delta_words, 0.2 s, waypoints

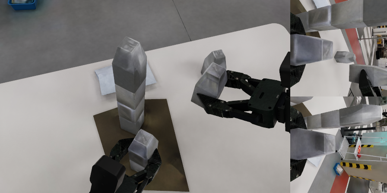R 135 528 327, -74 43 52, 57 0 82, 49. L 1 620 221, 44 42 79, 88 0 -48, 48. Camera 745, 0 87 50, 100 0 0

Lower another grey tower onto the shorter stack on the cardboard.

R left 28 up 14 near 20 ccw 1 close 11 L right 0 tipaway 0 close 10
